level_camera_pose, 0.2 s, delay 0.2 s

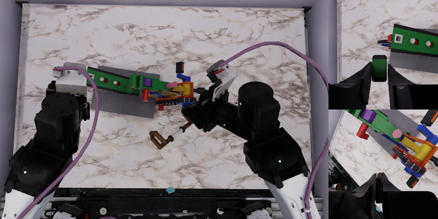R 66 571 51, -71 55 44, 70 49 51, 10. L -228 577 94, -14 59 80, 96 26 -3, 22. Camera 853, 1 100 8, 100 -1 0
R517643263429555544570549551010 L443644274486559580596526497022

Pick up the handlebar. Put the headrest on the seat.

R512659250429568519566553554000 L452637282487544589590542492000
